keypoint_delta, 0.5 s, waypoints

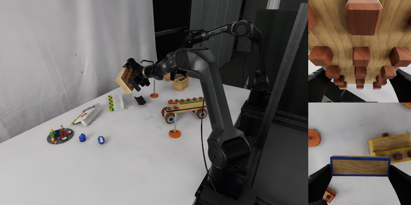R 143 386 1069, -18 96 21, 73 0 68, 95. L -118 321 926, -62 29 72, -53 -84 -11, 95. Camera 497, 0 47 88, 100 0 0

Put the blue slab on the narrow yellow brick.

R545471563533501509455502470 L500500500521534504478466495
